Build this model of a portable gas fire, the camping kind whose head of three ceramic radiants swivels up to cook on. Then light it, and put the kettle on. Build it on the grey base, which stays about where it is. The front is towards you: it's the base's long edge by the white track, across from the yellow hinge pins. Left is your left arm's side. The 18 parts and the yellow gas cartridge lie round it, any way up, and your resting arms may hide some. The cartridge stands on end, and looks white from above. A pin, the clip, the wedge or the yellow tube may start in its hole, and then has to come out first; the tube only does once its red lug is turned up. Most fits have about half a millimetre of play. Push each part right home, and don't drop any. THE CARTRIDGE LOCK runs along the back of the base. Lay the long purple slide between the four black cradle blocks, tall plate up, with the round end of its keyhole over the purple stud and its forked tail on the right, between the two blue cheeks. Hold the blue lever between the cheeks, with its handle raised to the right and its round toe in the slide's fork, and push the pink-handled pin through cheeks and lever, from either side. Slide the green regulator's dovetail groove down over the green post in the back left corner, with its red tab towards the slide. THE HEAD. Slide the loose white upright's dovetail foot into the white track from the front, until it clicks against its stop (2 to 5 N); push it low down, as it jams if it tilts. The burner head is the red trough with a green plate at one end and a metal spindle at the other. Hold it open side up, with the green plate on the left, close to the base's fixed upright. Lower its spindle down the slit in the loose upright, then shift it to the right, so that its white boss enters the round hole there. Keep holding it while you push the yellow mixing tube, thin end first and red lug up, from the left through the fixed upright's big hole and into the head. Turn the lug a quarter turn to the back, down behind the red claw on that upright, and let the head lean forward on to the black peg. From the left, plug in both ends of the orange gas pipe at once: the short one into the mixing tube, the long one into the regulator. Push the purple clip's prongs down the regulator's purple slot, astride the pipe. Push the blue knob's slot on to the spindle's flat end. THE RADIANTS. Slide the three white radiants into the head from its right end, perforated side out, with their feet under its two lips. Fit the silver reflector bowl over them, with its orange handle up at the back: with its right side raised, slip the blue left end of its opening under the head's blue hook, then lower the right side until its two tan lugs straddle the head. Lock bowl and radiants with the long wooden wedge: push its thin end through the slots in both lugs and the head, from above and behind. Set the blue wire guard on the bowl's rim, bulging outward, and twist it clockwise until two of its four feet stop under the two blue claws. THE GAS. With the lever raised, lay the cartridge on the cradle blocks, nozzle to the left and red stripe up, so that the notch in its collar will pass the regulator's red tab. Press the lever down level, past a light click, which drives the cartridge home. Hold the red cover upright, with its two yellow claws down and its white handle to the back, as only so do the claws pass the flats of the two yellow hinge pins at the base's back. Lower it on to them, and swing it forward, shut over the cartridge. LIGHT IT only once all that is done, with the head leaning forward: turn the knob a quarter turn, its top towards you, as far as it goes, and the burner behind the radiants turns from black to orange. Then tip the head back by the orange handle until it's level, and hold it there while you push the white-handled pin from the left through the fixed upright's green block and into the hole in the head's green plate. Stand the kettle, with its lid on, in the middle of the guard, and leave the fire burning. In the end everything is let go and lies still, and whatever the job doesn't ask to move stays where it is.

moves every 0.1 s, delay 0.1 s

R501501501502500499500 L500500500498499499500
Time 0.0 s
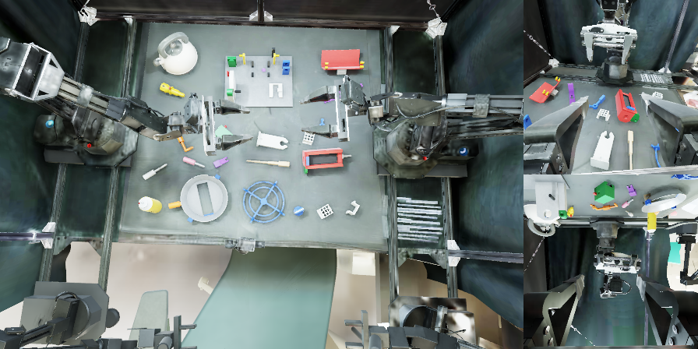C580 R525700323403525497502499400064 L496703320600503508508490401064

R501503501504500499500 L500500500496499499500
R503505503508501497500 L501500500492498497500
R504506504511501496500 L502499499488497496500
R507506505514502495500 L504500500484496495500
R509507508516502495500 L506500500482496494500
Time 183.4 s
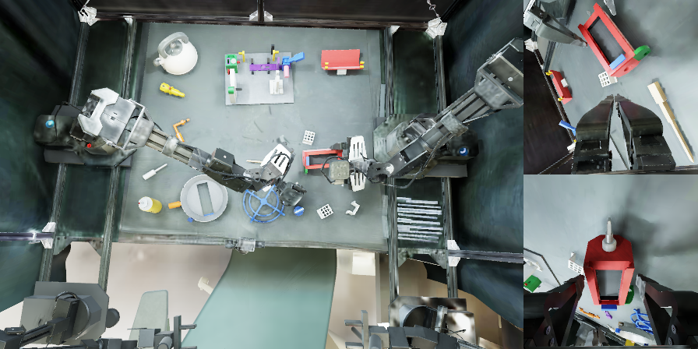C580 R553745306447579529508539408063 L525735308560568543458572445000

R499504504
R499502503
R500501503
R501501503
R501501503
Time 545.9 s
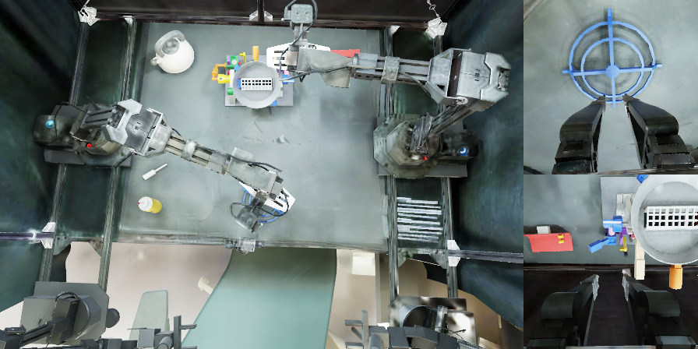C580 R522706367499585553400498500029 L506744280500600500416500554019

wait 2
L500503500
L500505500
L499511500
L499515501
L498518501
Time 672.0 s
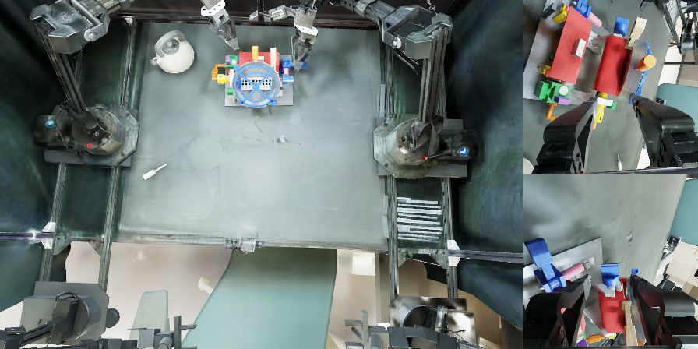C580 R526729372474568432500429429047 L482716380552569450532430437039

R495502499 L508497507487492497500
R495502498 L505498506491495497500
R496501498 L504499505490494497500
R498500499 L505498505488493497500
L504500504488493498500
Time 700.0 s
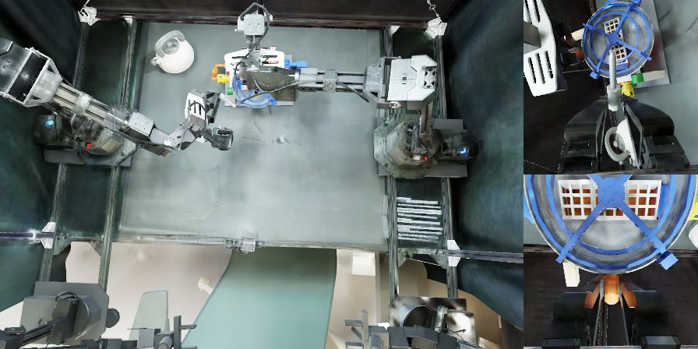C580 R496714376499569572400501498014 L472713345548547574487588454014

R499504506490500500490 L495506503497492504490
R499505510486500500490 L492510504496489506490
R498508512482500500490 L487515508495485508490
R498509513480500501490 L483520510494483509490
R498511513478500501490 L478524512494482509490
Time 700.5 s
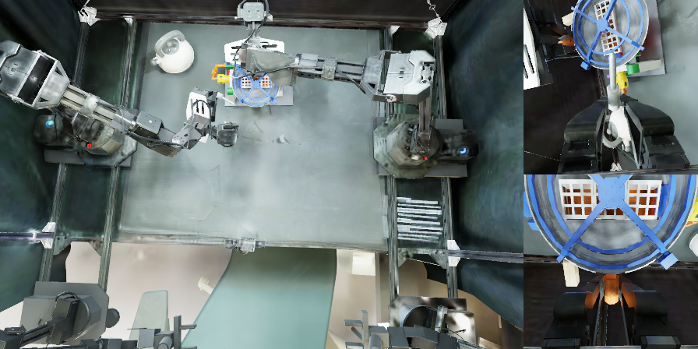C580 R496716379500581558400501498014 L469717347533553578488584448014

R499512513477501500490 L475527514494481510490
R499514512477501500490 L474529514493481510490
R499513510479501500490 L475527514494483509490
R499509506485500500490 L482519510496488506490
R499509505487500501490 L485516507496489506490
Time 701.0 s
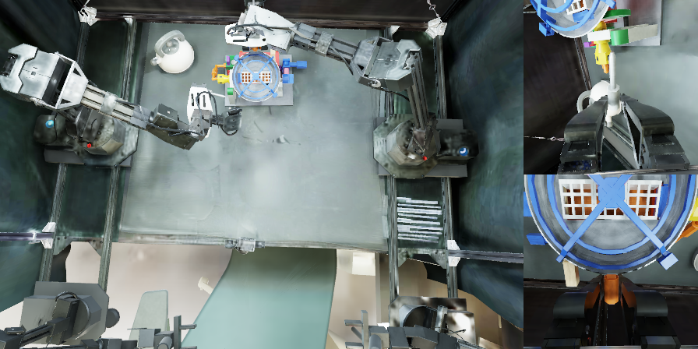C580 R496721385500595530400501498014 L459727353504562578492578438014

R498508504487500501490 L486515505496489506490
R498508504487500501490 L486514506496490505490
R498506503490501500490 L490511505497492504490
R498506502491500500490 L492510504497492505490
R498506502491500501490 L493509503497492505490
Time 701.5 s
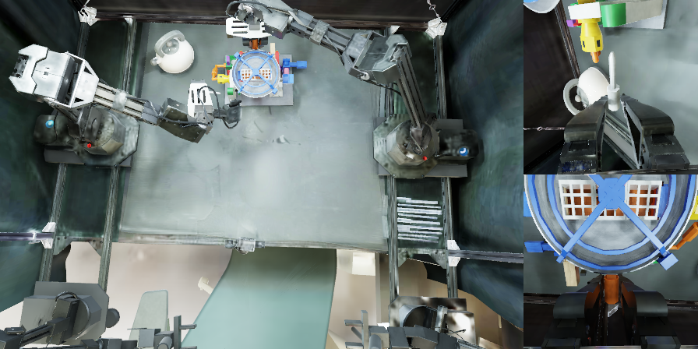C580 R496725387501599513400501498014 L454733356489566574496574433014

R498506502490500501490 L493508503497491505490
R498505501492500501490 L495506502497493504490
R498504501493500501490 L498505501497494504490
R498503500494500501490 L502504501497494504490
R498501500496500501490 L503503500498495503490
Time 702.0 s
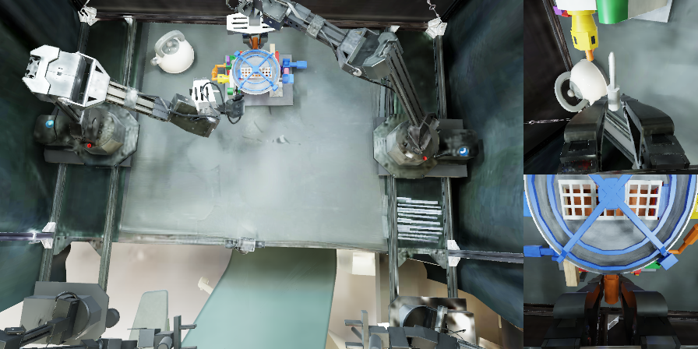C580 R496728388501600501400501498014 L453735357478568570499572430014

R498500500 L504502500499497501490
R498499499 L502501499
R498498499
R498498499
R498499499
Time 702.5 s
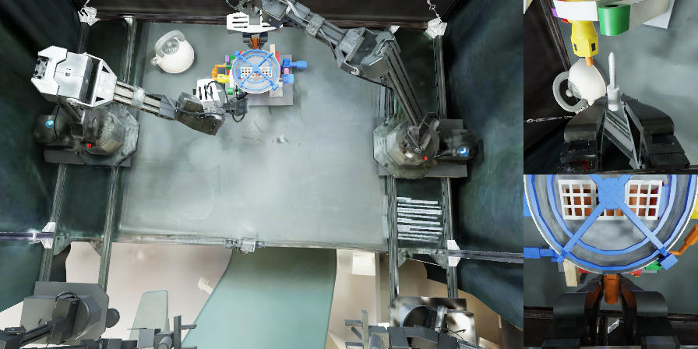C580 R497728388501600499400501498014 L454736358475568569500571430014

R498499499
R499498499
R498498499
hold
hold
R499498499
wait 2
L501500501
L502500501500499501490
L504500500
L504500501
L503500502
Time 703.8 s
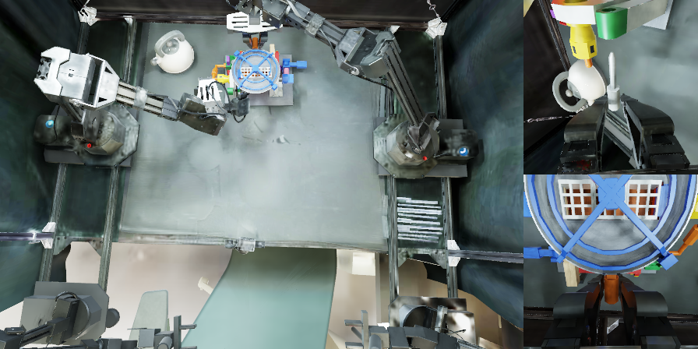C580 R496728388500600499400500498014 L455736357473568568500571429014

L503500501
hold
hold
hold
hold
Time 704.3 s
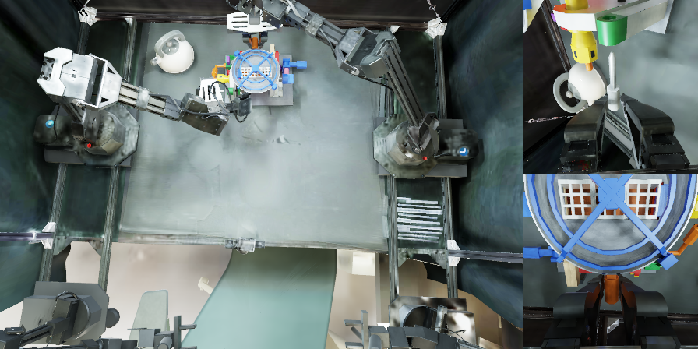C580 R496728388500600499400500498014 L456736357473568568500571429014

L500500501500499501490
hold
L502499501
L502499501
L502500501499499500490
hold
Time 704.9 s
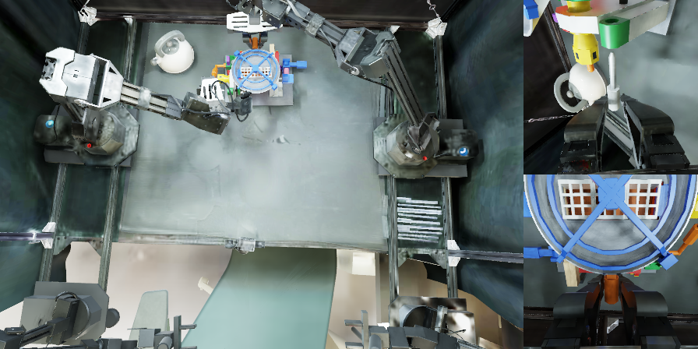C580 R496728388500600499400500498014 L456736358472568568500571429014

hold
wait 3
L501500500
hold
L501500499
hold
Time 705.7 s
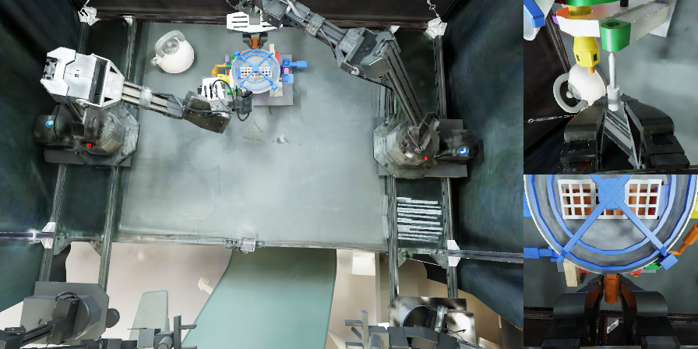C580 R496728388500600499400500498014 L457736358471568567501570429014

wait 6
L501500499
hold
L502500499
L503501499
L504501499
L505500499
L505500499
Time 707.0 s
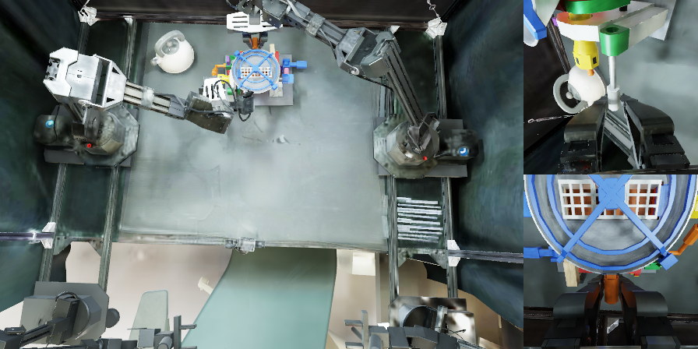C580 R496728388500600499400500498014 L458736358471568567501570429014

L507500499
L508500499
L510500500501502500490
L500500500500500500490
L500500500
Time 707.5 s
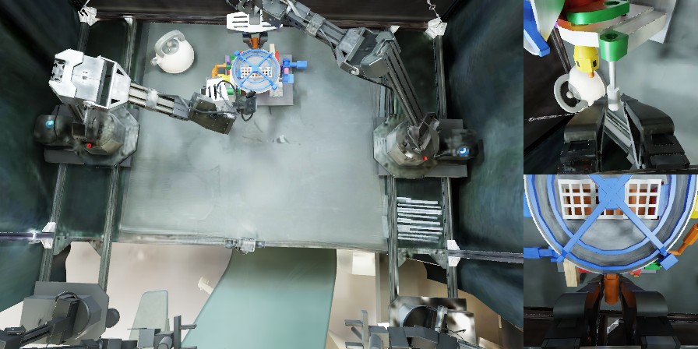C580 R496728388500600499400500498014 L459736357469567567501571429014

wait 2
L500500500
L498500500
L495500500
L493500500
L493499500
L491498500
L489498499
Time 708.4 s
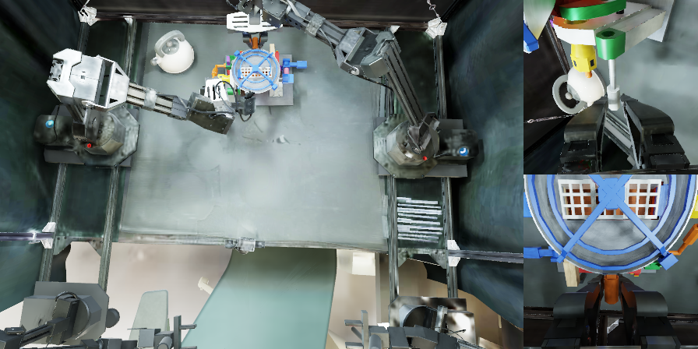C580 R496728388500600499400500498014 L458737357470568567500570429014

L491498499
L493498500
L493498500
L495498499
L496498499
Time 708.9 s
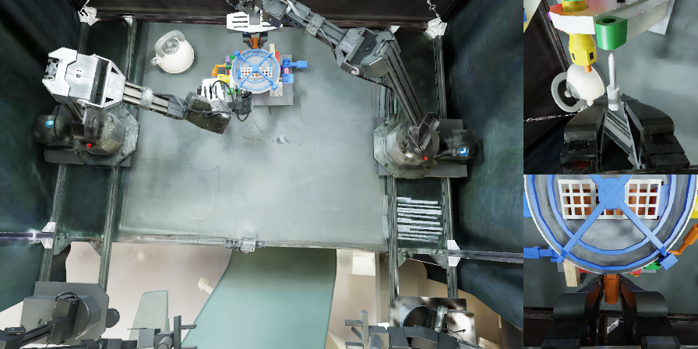C580 R496728388500600499400500498014 L456737358470568567500570429014

L496498500
L496498500
L497499500
hold
hold
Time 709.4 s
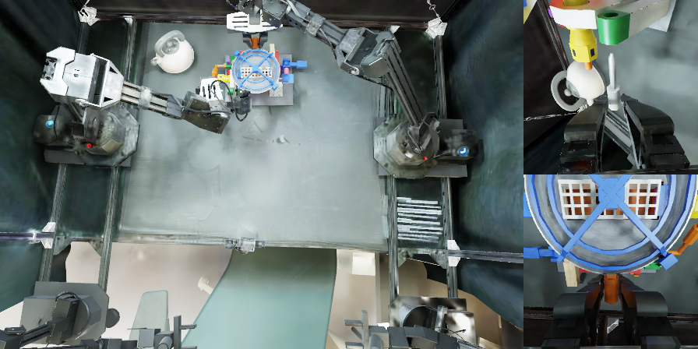C580 R496728388500600499400500498014 L455736358470568567501570429014

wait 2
L500499499
L500498499500500501490
L501498499
L502498499500500502490
L503498499
L504499499
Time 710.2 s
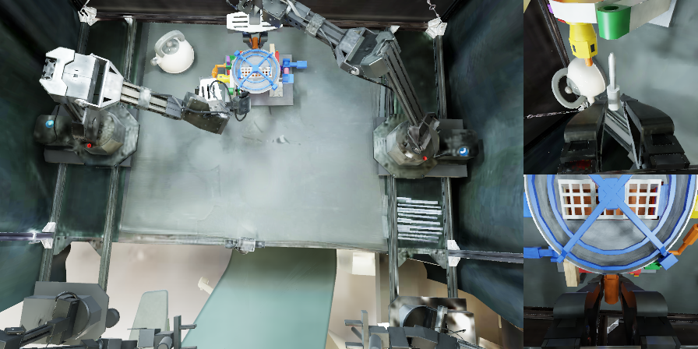C580 R496728388500600499400500498014 L454736357469567567500571429014

L505500499
L505500499
L505501499
L503501500
L502501500
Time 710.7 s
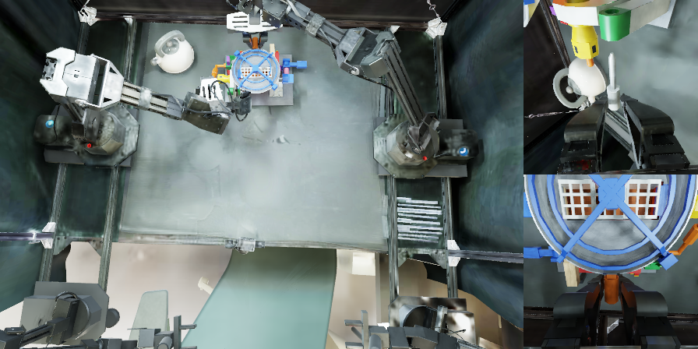C580 R496728388500600499400500498014 L455735357469567567500571429014

hold
hold
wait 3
L501501500
L503500501499500499490
L504500500
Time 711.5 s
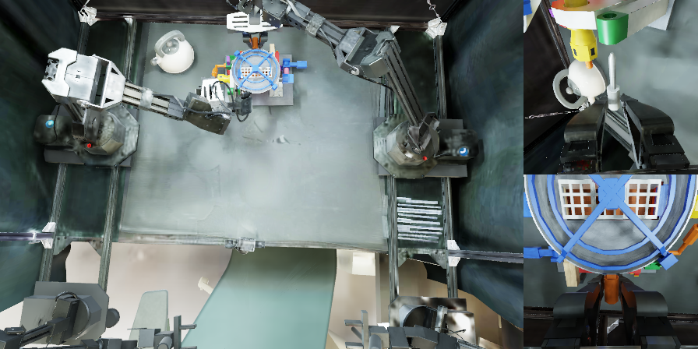C580 R496728388500600499400500498014 L455736357469567567500570429014

L503501501
L502501501
L501501501
hold
hold
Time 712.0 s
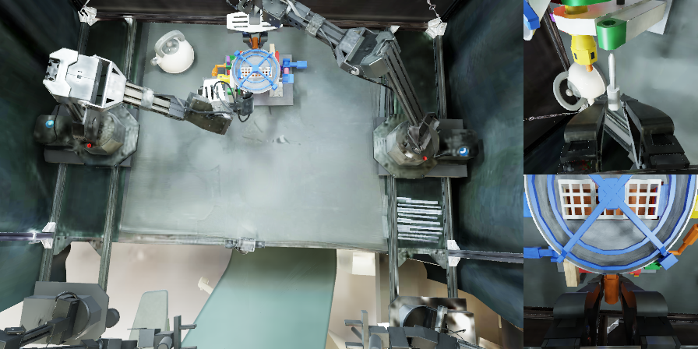C580 R496728388500600499400500498014 L456736357469568567500570429014

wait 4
L501500501
hold
L502500501
L503500501
L504499500
L504499501
L505500501
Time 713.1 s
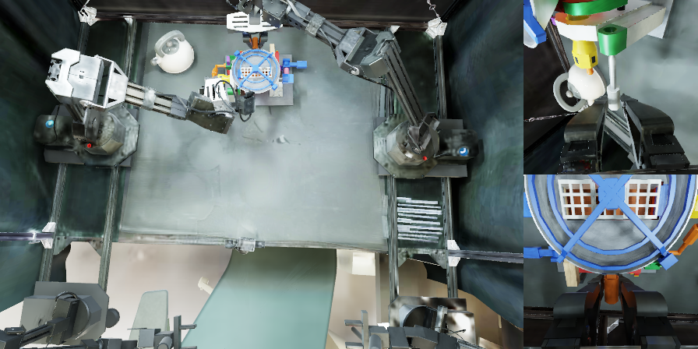C580 R496728388500600499400500498014 L458736357469568566500570428014

L506500501
L507499501
L507500501
L506500500
L507500501
